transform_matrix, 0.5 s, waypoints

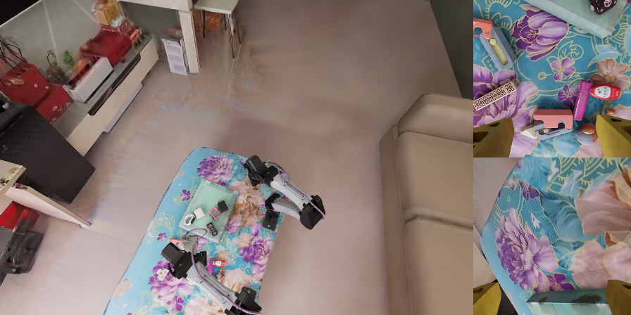R 187 -368 132, 46 -37 -80, -65 48 -59, 74. L 269 132 159, 10 -31 -95, -90 -43 5, 61. Camera 32 241 1269, 19 -50 -84, -94 -35 0
right matrix: -0.606 -0.647 0.462 0.187 -0.795 0.478 -0.373 -0.368 0.020 -0.594 -0.804 0.132; gripper: 0.074
left matrix: 0.423 -0.901 0.097 0.269 -0.848 -0.431 -0.308 0.132 0.319 0.048 -0.946 0.159; gripper: 0.061

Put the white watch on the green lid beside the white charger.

right matrix: -0.606 -0.648 0.462 0.187 -0.795 0.478 -0.372 -0.367 0.020 -0.593 -0.805 0.132
left matrix: 0.426 -0.894 0.139 0.273 -0.842 -0.448 -0.300 0.139 0.331 0.011 -0.944 0.166; gripper: 0.062
